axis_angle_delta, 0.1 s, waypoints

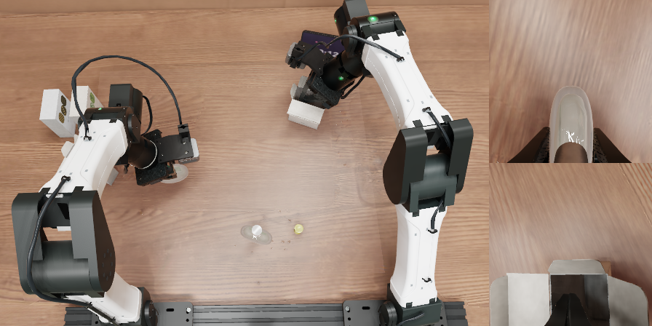R 447 -88 108, -3 50 -86, 88 -39 -26, 0. L 305 202 58, 0 -34 -94, -97 -21 7, 28. Camera 31 36 905, 32 1 -95, -1 -100 -1

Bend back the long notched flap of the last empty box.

right position: 0.2 -1.3 3.9; rotation: 0.20 -0.98 0.01 1.5
left position: 1.8 0.7 5.4; rotation: 0.06 -0.70 0.71 7.4; gripper: 2.2
